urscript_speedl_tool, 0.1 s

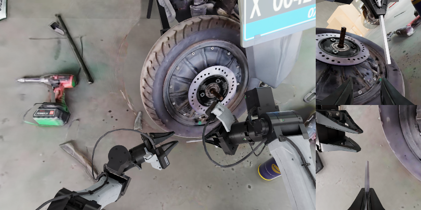R 151 642 241, -65 74 14, 52 31 79, 5. L 48 692 259, 90 -7 43, 36 65 -66, 32. Camera 892, 0 87 48, 100 0 0

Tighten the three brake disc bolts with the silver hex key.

speedl(in_tool([-0.015, 0.065, -0.064, -0.60, -0.20, -0.92]), a=5) # right
rq_move(255) # right
speedl(in_tool([0.000, 0.000, 0.000, 0.00, 0.00, 0.00]), a=5) # left
rq_move(172) # left
